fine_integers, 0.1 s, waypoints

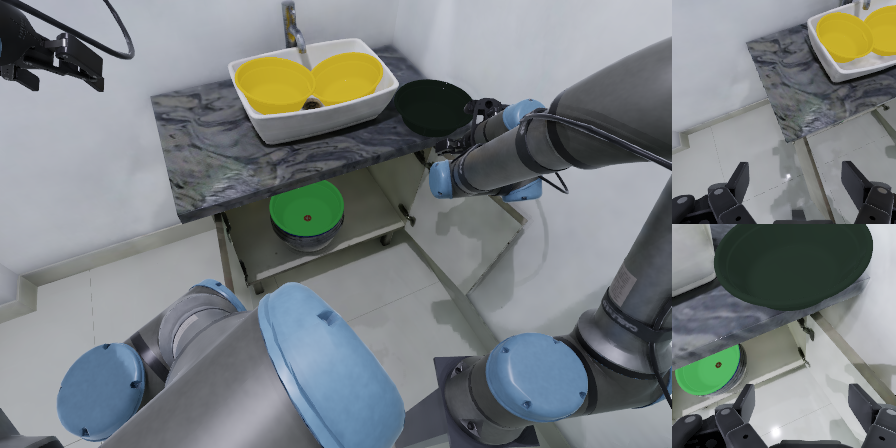R 607 -372 875, 57 7 -82, 0 -100 -9, 88. L 374 369 1237, 49 1 -87, 0 -100 -1, 88. Camera -108 4 1555, 58 -4 -82, -4 -100 3
60723,-37160,87500,-29186,399,-9186,8760,37417,36881,123724,-30309,29,-7955,8760

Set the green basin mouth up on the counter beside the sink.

57897,-39569,77066,-29271,381,-9100,8760,37417,36881,123724,-30309,30,-7956,8760
